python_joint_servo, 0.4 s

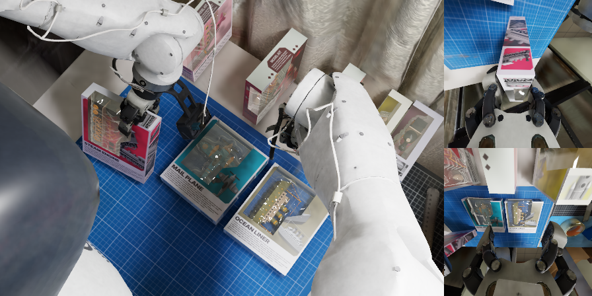R joints 36 -78 -55 -79 68 33 44, 490 -136 190, 9 0 -100, 0 -100 0, 105. L joints -26 -73 45 -83 -27 -38 -74, 352 173 174, -39 17 -91, -92 -15 36, 41. Camera 154 -188 1092, 26 20 -94, 60 -80 0
right.servo_j([0.630, -1.363, -0.963, -1.380, 1.191, 0.572, 0.763])
right.gripper.move(0.105)
left.servo_j([-0.452, -1.266, 0.778, -1.447, -0.472, -0.662, -1.286])
left.gripper.move(0.041)

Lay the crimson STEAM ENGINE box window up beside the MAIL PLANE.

left.servo_j([-0.394, -1.331, 0.787, -1.352, -0.407, -0.842, -1.263])
left.gripper.move(0.034)
